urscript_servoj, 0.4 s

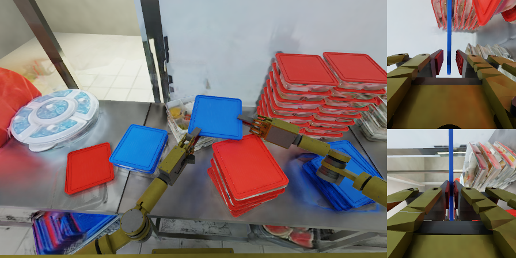R joints -81 56 -130 83 -28 36 -34, 574 -197 279, 50 87 -1, -1 0 -100, 7. L joints -77 -95 147 -95 100 26 4, 497 -16 279, 86 -50 0, 0 0 -100, 25. Torso joints 359. Base. Head 0 49. Camera 64 0 810, 65 -1 -76, -1 -100 0
servoj([-1.4094, 0.9828, -2.2695, 1.4415, -0.4853, 0.6265, -0.5889]) # right
rq_move(233) # right
servoj([-1.3410, -1.6658, 2.5741, -1.6504, 1.7401, 0.4526, 0.0776]) # left
rq_move(178) # left
set_torso([0.359])
set_base([0.000, 0.000, 0.0000])
set_head([-0.0005, 0.8597])

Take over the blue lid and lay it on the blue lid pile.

rq_move(255) # right
servoj([-1.3382, -1.6621, 2.5774, -1.6591, 1.7382, 0.4528, 0.0788]) # left
rq_move(176) # left
set_base([0.000, 0.000, 0.0001])
set_head([0.0000, 0.8580])
